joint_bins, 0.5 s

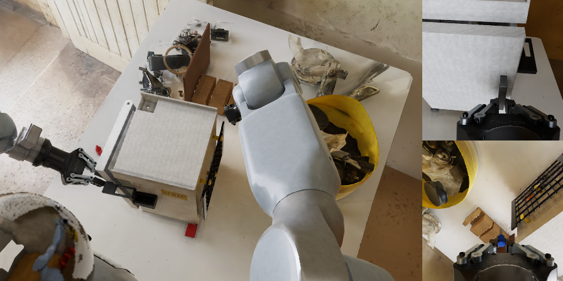R joints -83 -74 58 101 -56 36 21, 513 -44 308, 31 28 -91, -81 58 -10, 13. L joints -19 10 76 -122 -52 -2 44, 292 179 117, 21 -82 -54, -97 -26 2, 12. Camera 43 -229 1156, 40 22 -89, 47 -88 0

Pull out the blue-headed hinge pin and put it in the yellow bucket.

125 124 109 130 123 118 123 0 125 131 124 126 126 132 132 0
